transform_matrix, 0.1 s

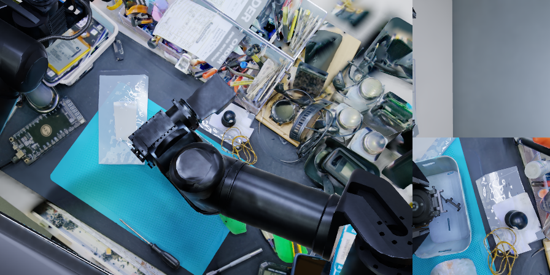R 295 25 68, -1 0 -100, -33 -94 0, 51. L 558 228 230, 94 -15 -30, -15 -99 2, 107. Camera 214 -90 1010, 14 8 -99, 49 -87 0
right matrix: 0.944 -0.330 -0.006 0.295 -0.330 -0.944 0.002 0.025 -0.007 0.000 -1.000 0.068; gripper: 0.051
left matrix: 0.302 -0.154 0.941 0.558 -0.027 -0.988 -0.153 0.228 0.953 0.021 -0.303 0.230; gripper: 0.107

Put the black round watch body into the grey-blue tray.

right matrix: 0.939 -0.344 -0.002 0.300 -0.344 -0.939 0.003 0.024 -0.003 -0.002 -1.000 0.045; gripper: 0.038
